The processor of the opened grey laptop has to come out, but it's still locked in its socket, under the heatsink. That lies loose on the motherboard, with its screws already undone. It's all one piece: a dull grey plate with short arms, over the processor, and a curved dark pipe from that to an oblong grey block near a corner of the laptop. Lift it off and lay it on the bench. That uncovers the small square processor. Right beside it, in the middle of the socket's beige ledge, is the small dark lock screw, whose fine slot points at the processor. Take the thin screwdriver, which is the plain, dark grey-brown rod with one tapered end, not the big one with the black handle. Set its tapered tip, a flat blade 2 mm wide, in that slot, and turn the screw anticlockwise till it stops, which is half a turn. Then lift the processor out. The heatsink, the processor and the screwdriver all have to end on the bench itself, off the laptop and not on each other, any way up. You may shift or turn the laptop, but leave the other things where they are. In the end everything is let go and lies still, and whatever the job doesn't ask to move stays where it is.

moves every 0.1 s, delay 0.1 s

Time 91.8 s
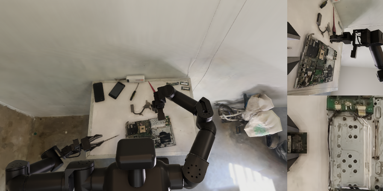C568 R516810350500600500401500485037e572723307 L425784292589525539540500408030e354707233

R498501499
R499501499
hold
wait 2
R500500499500499500514
R500500499500499500514
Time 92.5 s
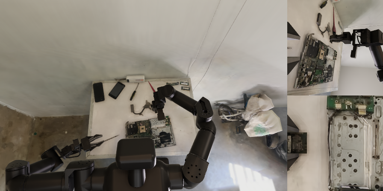C568 R516811349500600500401500484039e572723307 L425784292589525539540500408030e354707233

R500500499500500500512
hold
hold
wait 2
R501487501
R502475501
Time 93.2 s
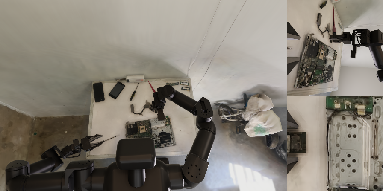C568 R516810348501600500401501484050e573722306 L425784292589525539540500408030e354707233

R510465504
R518462504
R527460505
R530460505
R520475504
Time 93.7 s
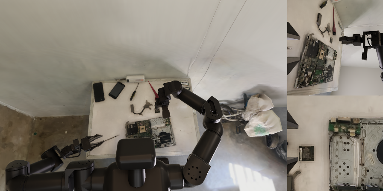C568 R525792349500600499401500484050e580715305 L425784292589525539540500408030e354707233

R506490503
hold
hold
hold
hold
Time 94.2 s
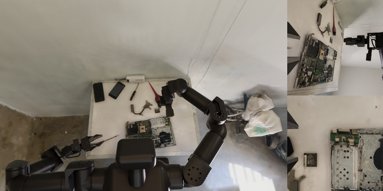C568 R527790349500600500401500485050e583713303 L425784292589525539540500408030e354707233

hold
hold
hold
hold
hold
